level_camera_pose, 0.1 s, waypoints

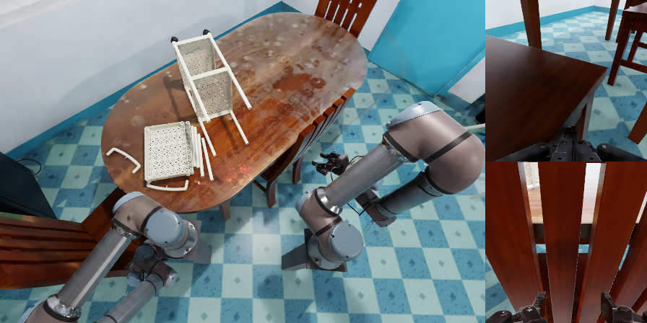R 410 1061 573, -59 50 63, 73 1 68, 64. L -450 1398 248, 10 62 78, 99 0 -13, 0. Camera 1021, 1 89 46, 100 -2 0
R603765393441550563573501568064 L388850312510562578599500487000

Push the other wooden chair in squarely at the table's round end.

R602765393441550563573501568063 L387850315510562578599500487000
